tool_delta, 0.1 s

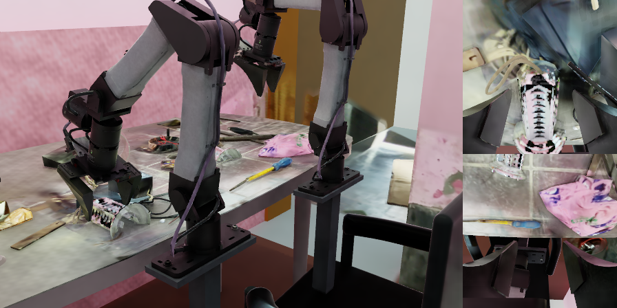R 93 240 1363, -21 97 14, 57 1 82, 65. L -262 417 955, -25 94 24, 68 0 73, 87. Camera 443, 0 30 95, 100 0 0

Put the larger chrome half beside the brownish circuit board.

R500500500500500500501 L497500505500498500500
